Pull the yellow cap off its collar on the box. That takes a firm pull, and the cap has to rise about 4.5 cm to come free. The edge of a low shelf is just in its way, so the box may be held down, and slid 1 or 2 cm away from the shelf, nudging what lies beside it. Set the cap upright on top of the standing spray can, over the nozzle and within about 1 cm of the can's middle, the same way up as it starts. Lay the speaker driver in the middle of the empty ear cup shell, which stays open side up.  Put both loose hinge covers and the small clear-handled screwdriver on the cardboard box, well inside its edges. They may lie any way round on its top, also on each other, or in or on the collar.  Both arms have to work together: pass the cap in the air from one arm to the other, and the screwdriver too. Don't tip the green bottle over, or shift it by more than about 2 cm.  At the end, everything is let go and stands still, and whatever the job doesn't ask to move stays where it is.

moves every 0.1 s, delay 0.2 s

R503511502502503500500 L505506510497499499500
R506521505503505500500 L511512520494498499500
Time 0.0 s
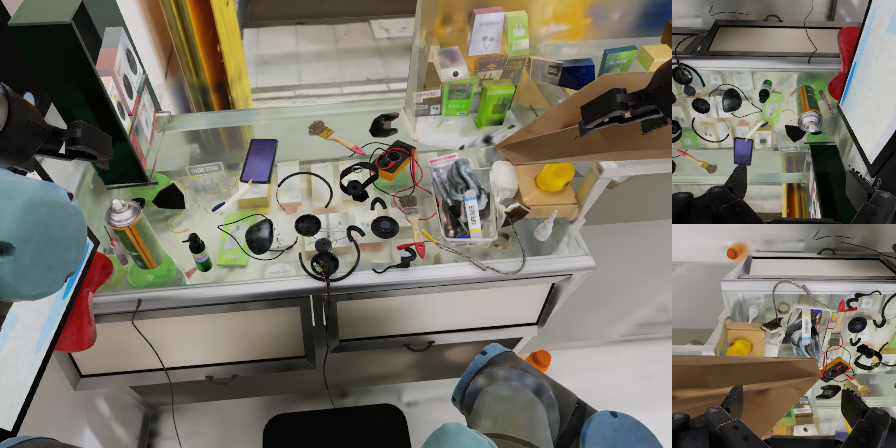C554 R600607369495587549400499492087 L416607352494587549400499490087

R512539508506509499500 L521522538489496498500
R515548510508512499500 L527527547486495497500
R517557511509514499500 L531533557483494496500
R517557512509514499500 L533534559482493496500
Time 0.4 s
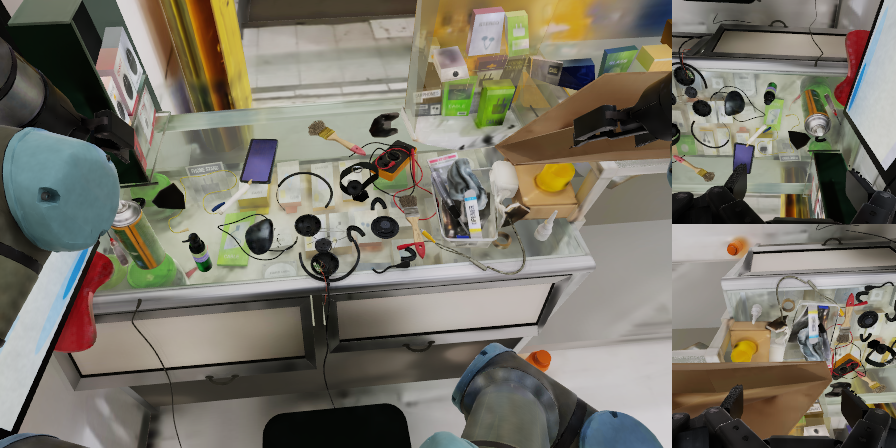C554 R602616371500585553400500499087 L421612360494591540401499487087

R516557514510514498500 L538536557482492496500
R515557515510515498500 L543536553483492496500
R513554519512515497500 L555535536487490497500
R511551521513516496500 L564534523490488497500
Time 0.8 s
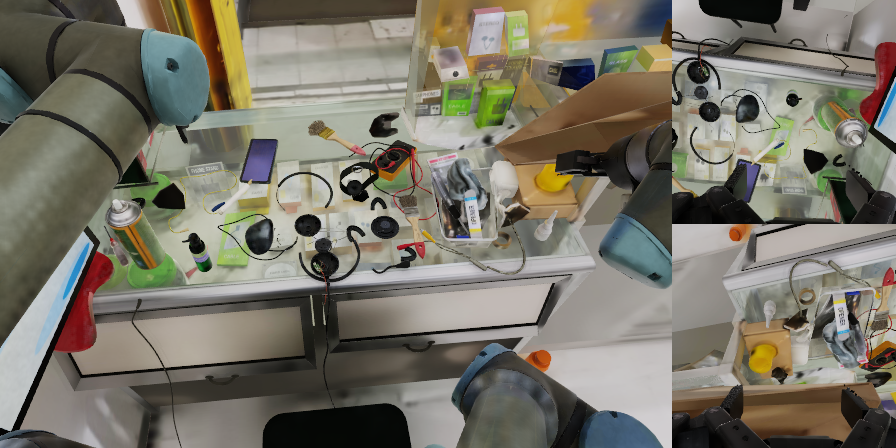C554 R609640377514576563402501520087 L436626384497599516403501476087

R507546525515516495500 L571532507494486498500
R504544527515516495500 L571531503495485498500
R504541530515515494500 L571533500496485498500
R505539530515514493500 L569538500496486498500
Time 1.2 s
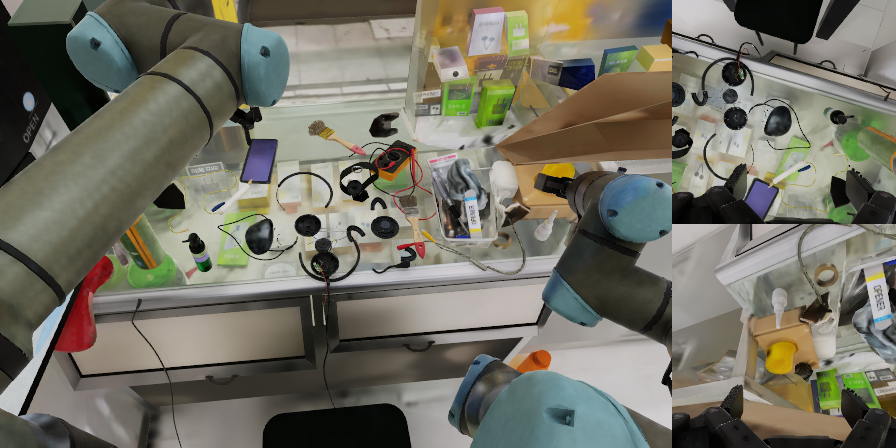C554 R613657386532562572408501540087 L460638389498600505408500460087

R508535531514512493490 L562548500497487498462
R510531532513510493490 L556555500497488499462
R514527533511508494490 L543565501498490500463
R515525533509507494500 L536570502499492500479
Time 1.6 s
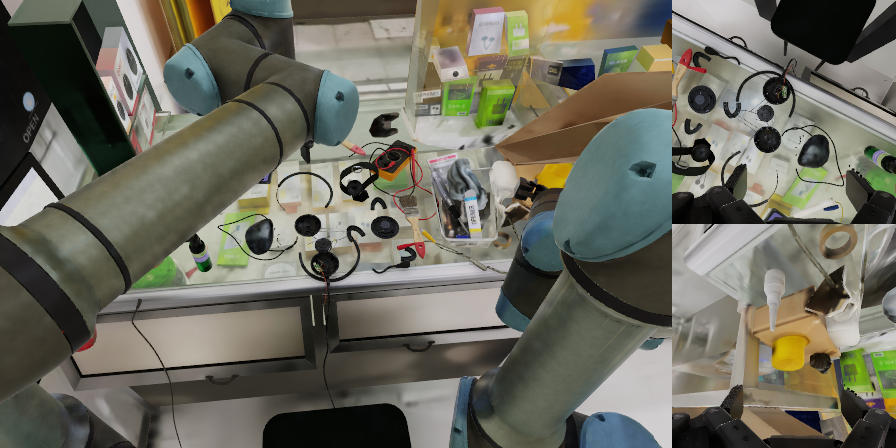C554 R615668396547547575415501553083 L481651389500600501415501447079

R517522532508506494500 L526574501500493500494
R516521532508506494500 L522573502500494500500
R517519529506504496500 L514569500499496500500
R516517527504502497500 L510566501
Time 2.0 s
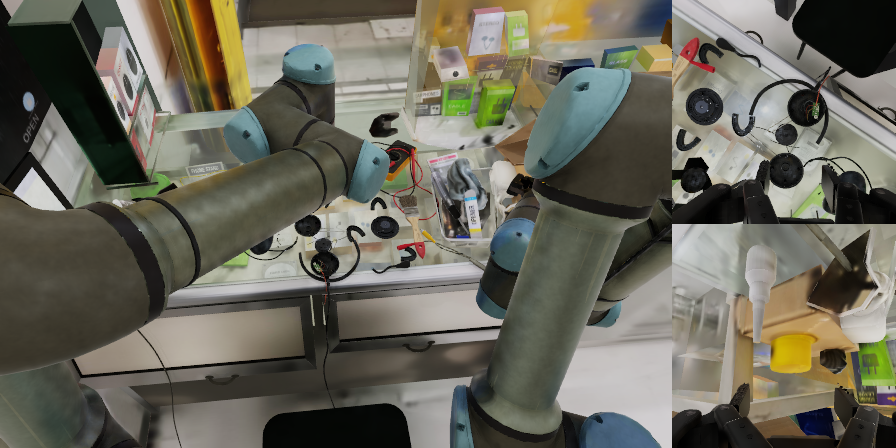C554 R621677408557534575420500560077 L494677390500600500422500438050

R516514522 L504553500
R514512519 L502542500
R509507511 L500521499
R504503505 L500509499
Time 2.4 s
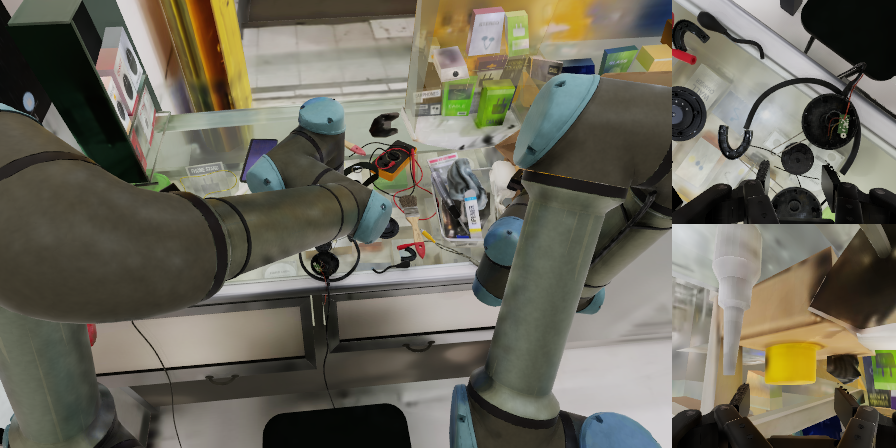C554 R626683417560528575422500562077 L497699390500600500423500436050

hold
hold
R503501503 L499502500500497500500
R505502506 L498503500500495500500
R507504509 L498503501500493500500
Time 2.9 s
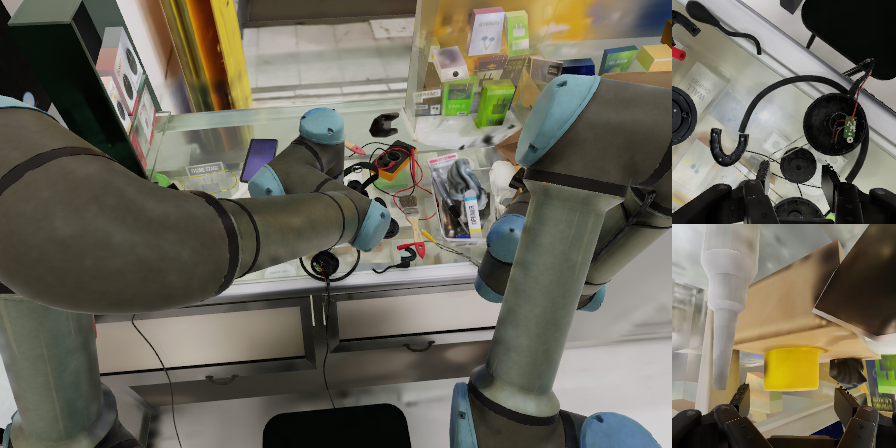C554 R628684419560528575422500562077 L497702390500600500423500436050

R504503506 L498503500500496500500
R505503506 L497503501500496500500
R505503507 L497503501500496500500
R507504509 L497503501500494500500
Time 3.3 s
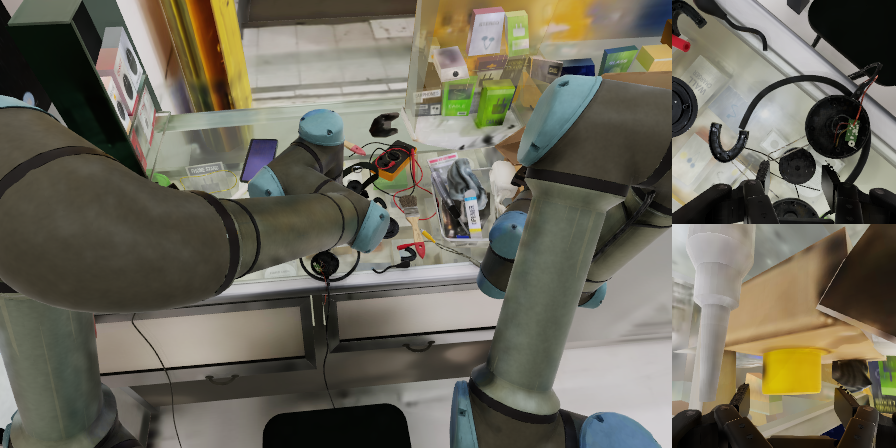C554 R630685421560528575422500562077 L497703390500600500428500431050

R504503506 L498503501500495500500
R505503506 L498505501500496500500
R505503507 L497507501500497500500
R507504509 L497509501500496500500
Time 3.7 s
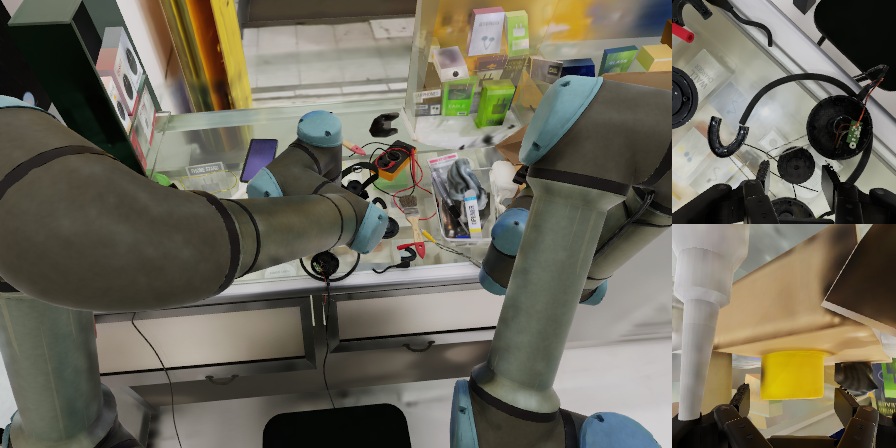C554 R632686424560528575422500562077 L496704390500600500432500427050

R504503506 L498507500
R505503506 L499508500
R505503506 L499509500
R507504508 L499512500
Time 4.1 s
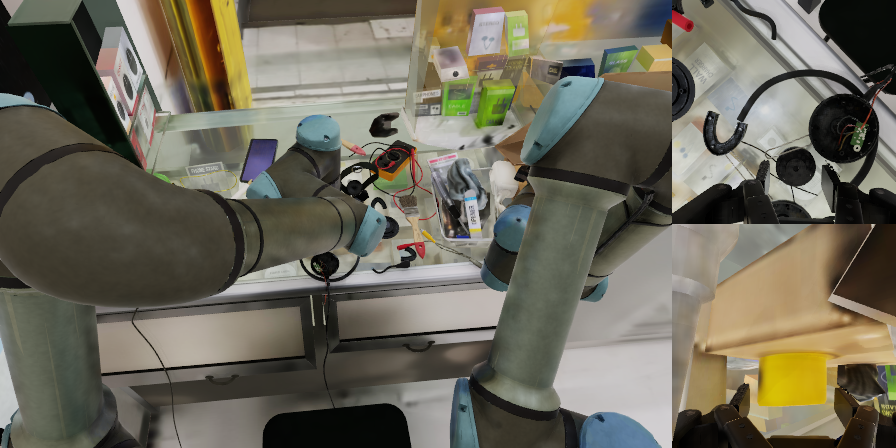C554 R633686426560528575422500562077 L495706390500600500435500424050

R504503505 L499508501
R502501503 L500504501
L500501501
hold
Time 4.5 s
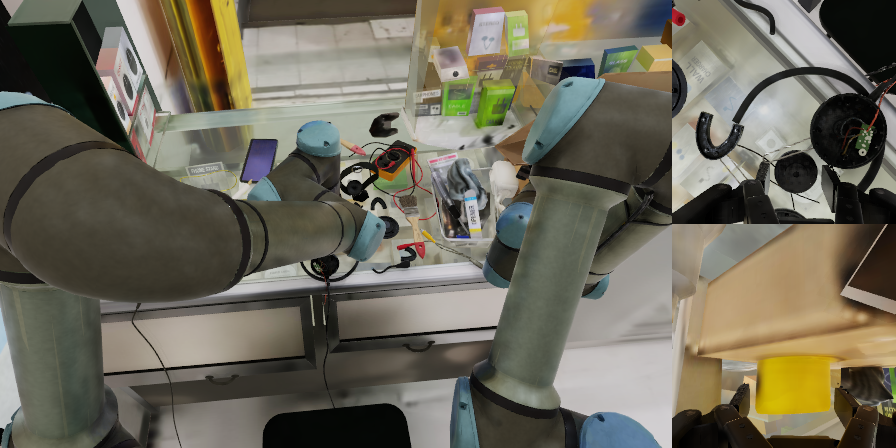C554 R635687429560528575422500562077 L495709390500600500435500424050

hold
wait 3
R500500500500500500460 L499500500500500500460
R500500500500500500460 L499500500500500500460
R500500500500500500460 L500500500500500500460
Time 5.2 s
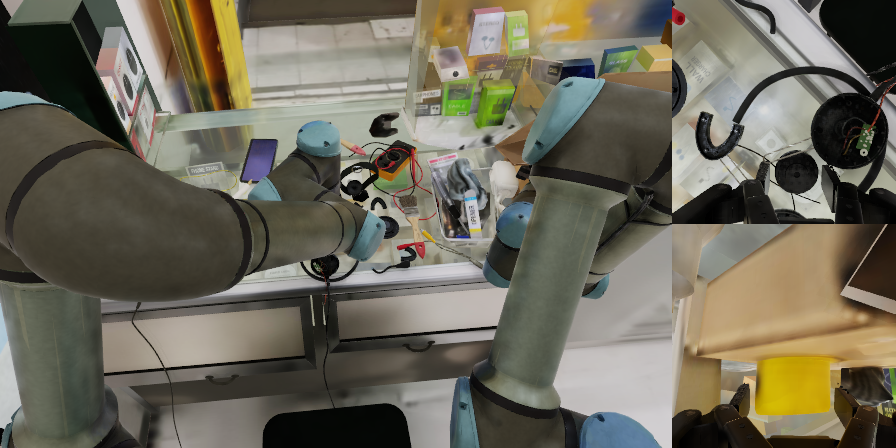C554 R635687429560528575422500562077 L495710391500600500435500424049

R500500500500500500460 L500500500500500500462
R500500500500500500460 L500500500500500500462
R500500500500500500460 L500500500500500500462
hold
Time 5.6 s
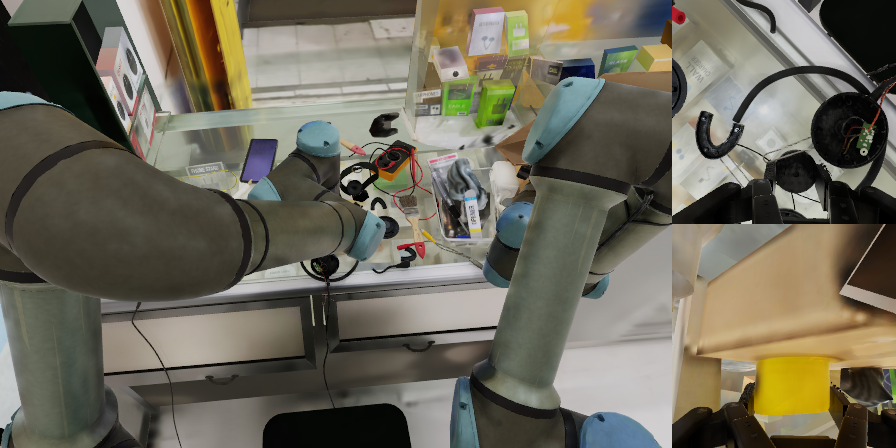C554 R635687429560528575422500562067 L495710391500600500435500424038

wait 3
R501498500 L497498499
R502496500 L493496498
R502493500 L493485498
R501491499 L496475498
R501488499 L496468509
R501487500 L493468518
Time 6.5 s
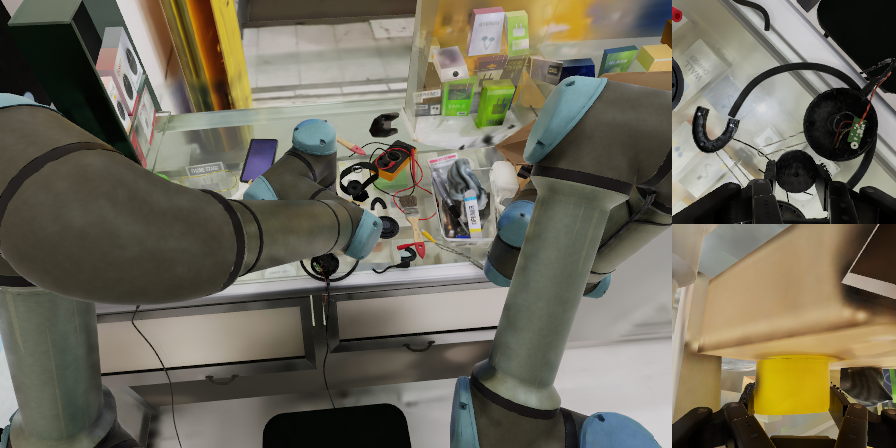C554 R636686429560528575422500562067 L493706390500600499435499424038

R501493500 L489478526
R500497499 L489487525
L492496516
L497499506
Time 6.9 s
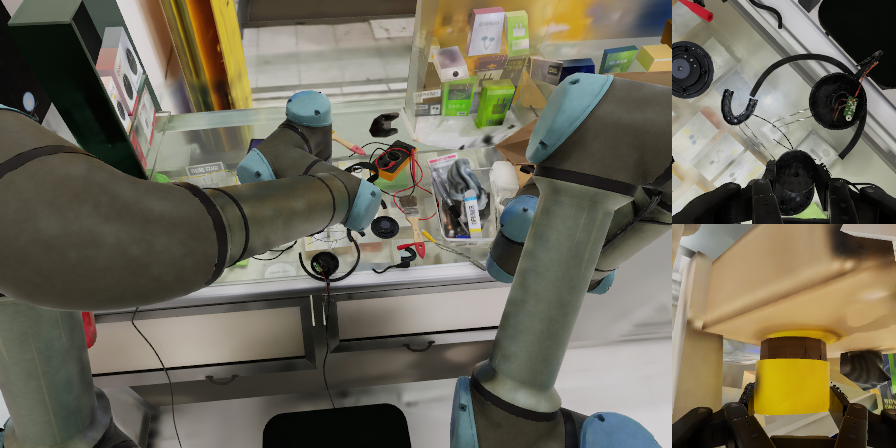C554 R636683429560528575422500562067 L491697396500600500435500424038

hold
hold
R496498499 L511500497
R492497499 L523500495
R489496499 L540500491500499500490
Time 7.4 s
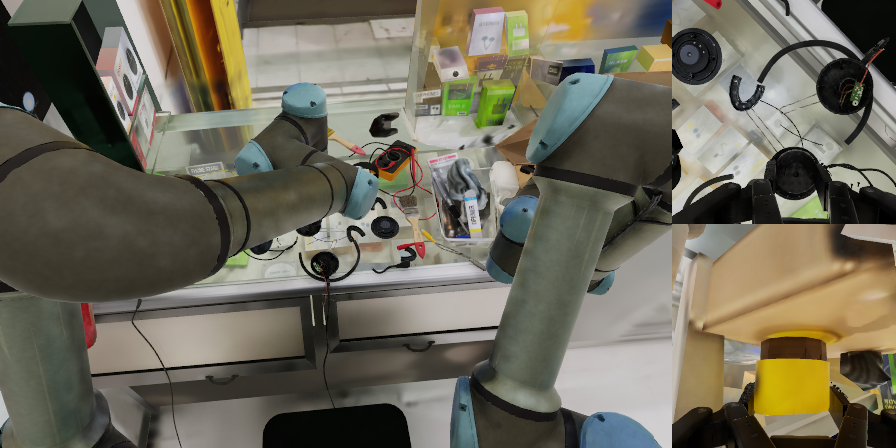C554 R636683429560528575422500562067 L490697399500600500435500424038

R488495500 L548500490500498500490
R492490500 L545502490
R496485500 L536504493500498500490
R498484497 L519513496
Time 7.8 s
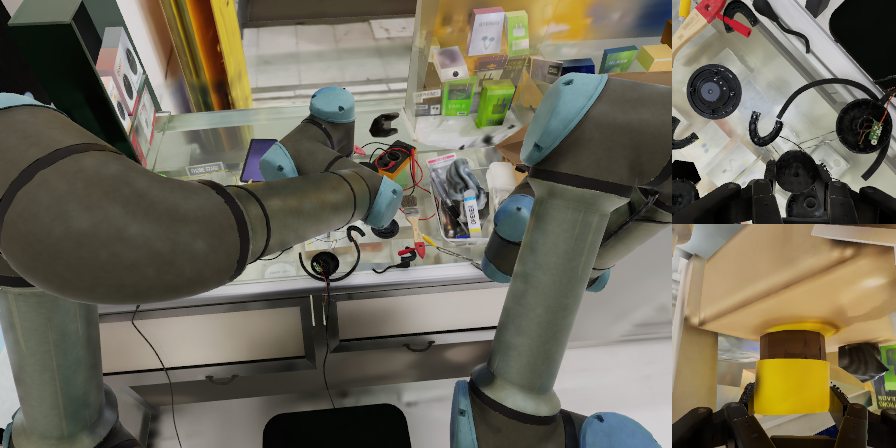C554 R632681428560528575422500562067 L504697396500600500436500423038

R496486495 L510519499
R487492485 L501520500
R479496476 L500517499
R467498466500498500490 L500509499
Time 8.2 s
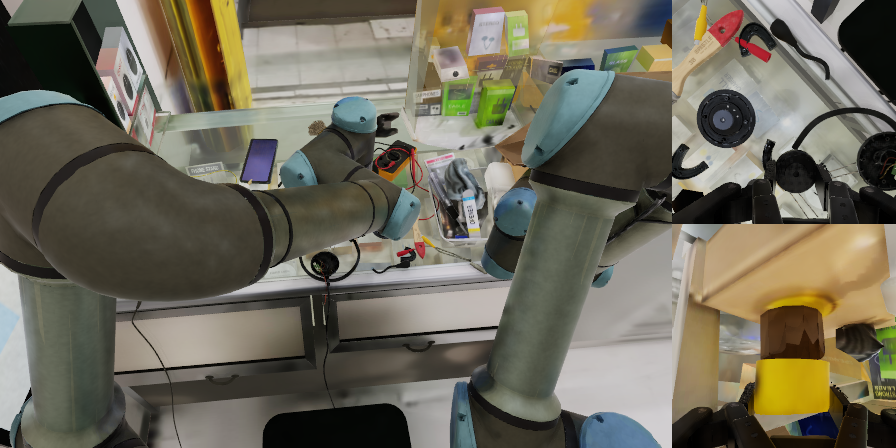C554 R630675426560528575422500562067 L511702395500600500437500422038

R462497462500497500490 L500504499
R448494462500487500490 L500500499500500500514
R440491463500479500490 L500500499500500500514
R430488469500471500490 L500500499500500500514
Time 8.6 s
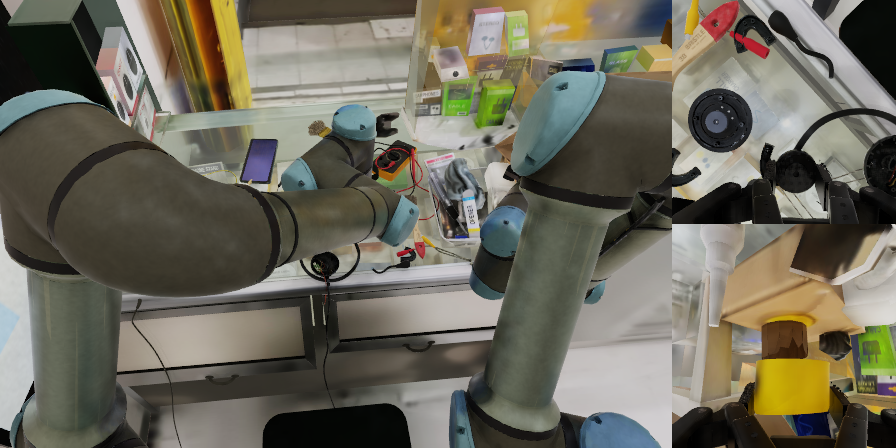C554 R619674415557528577420500560067 L511704395500600500437500422038

R428487474500470500490 L500500499500500500510
R424487483500468500490 L500488499
R422487488500467500490 L501476500
R421485493500468500490 L501454501
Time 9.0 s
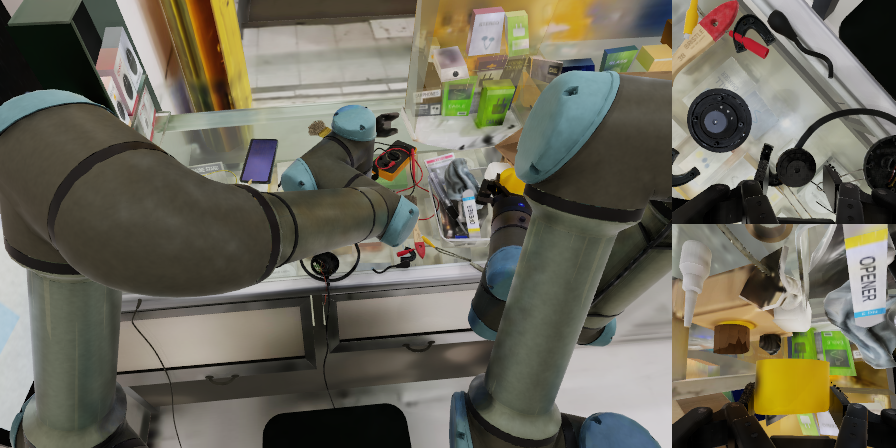C554 R593670404527528592404500528067 L510704395500600500437500422052

R422483494500469500490 L501442501501501500500
R424477497500473500490 L502429502501508500528
R425473500500475501490 L502426504500515500528
R430469503500479500490 L504428507500527500528
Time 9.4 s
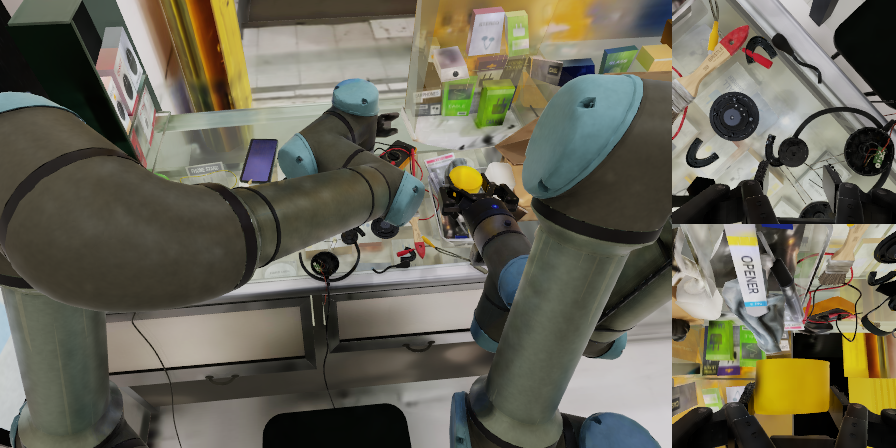C554 R565665401489528595401500489067 L511689395500600500436500423052

R435469505500482500490 L504433509500534500516
R450474504500487500490 L505439510501540500500
R462480503500490500490 L504440511500540500500
R482491501500495500490 L505446509500541500500
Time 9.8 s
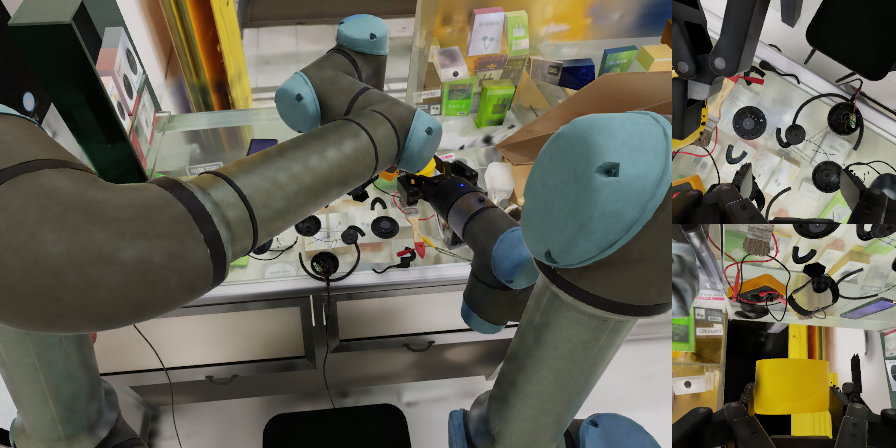C554 R537653402463528589408500461067 L512661398500600500411500455080

R492496501 L506450508500541500500
R498501500 L514462503500541499500
L514470502500541500500
L517478500500541500500
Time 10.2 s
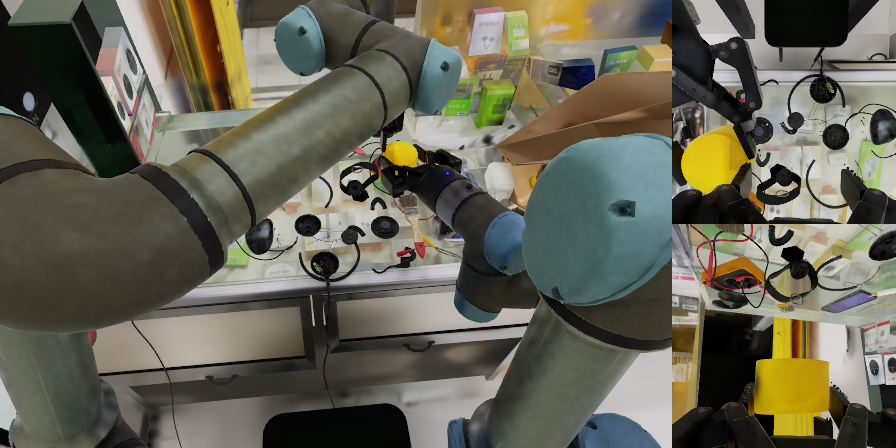C554 R533650402459528587409500458067 L514644401500600500400500499080

L517480499500541500500
L518481499500541500500
L518481498500541500500
L517483499500538500500
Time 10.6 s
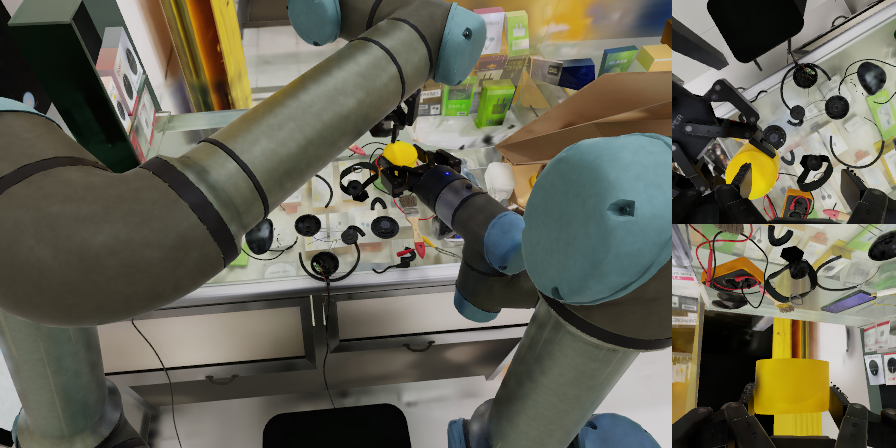C554 R533650402459528587409500458067 L520635401500600500413500549080

L515484498500536500500
L512488499500528500500
L510491499500521500500
L505496500499510500500
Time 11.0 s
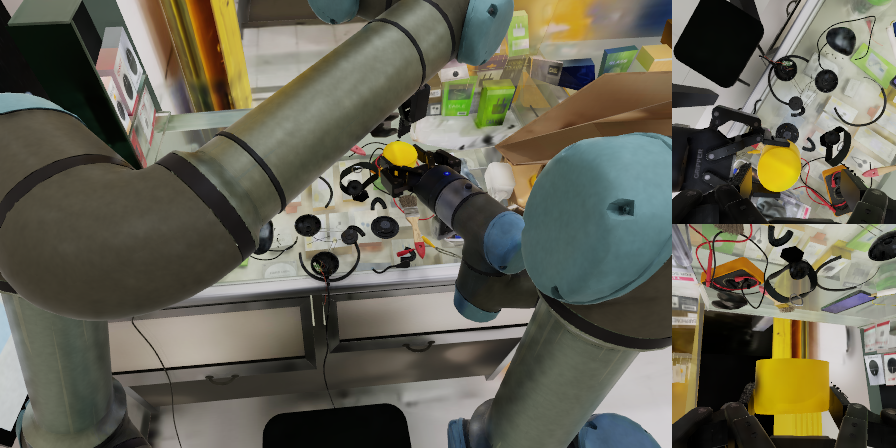C554 R533650403459528587409500457067 L526628400500600500450500586080

L503498500499504500500
hold
hold
hold
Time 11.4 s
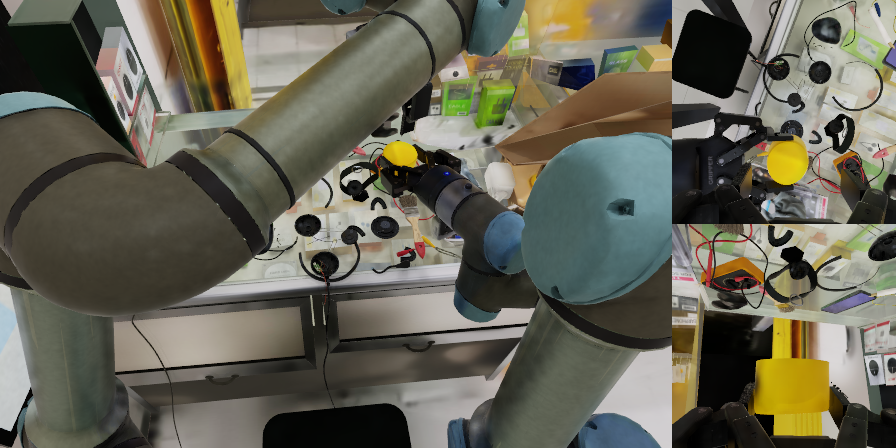C554 R533650403459528587409500457067 L528627400500600500457500590080

L502509500
L505519501498500499500
L510535501497500499500
L513544501495501498500
L511547500496500499500
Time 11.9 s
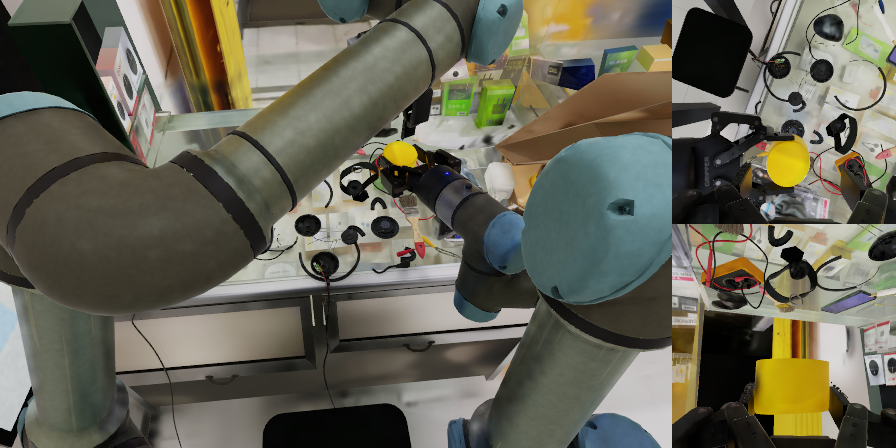C554 R533650403459528587409500457067 L529631400501600498457502590080

L509544499497500498500
L504534499
L502527499
L500513500
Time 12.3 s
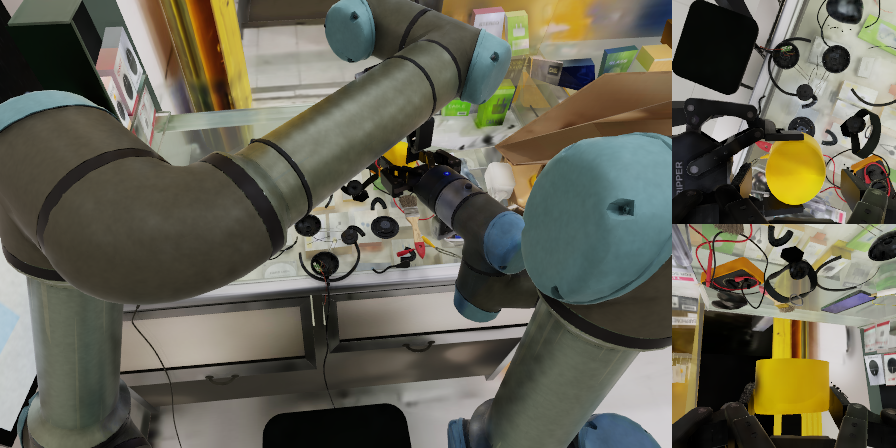C554 R533650403459528587409500457067 L533649400503600494457507590080

L500507500
L500501500500500500460
L500501500500500500460
L500501500500500500460
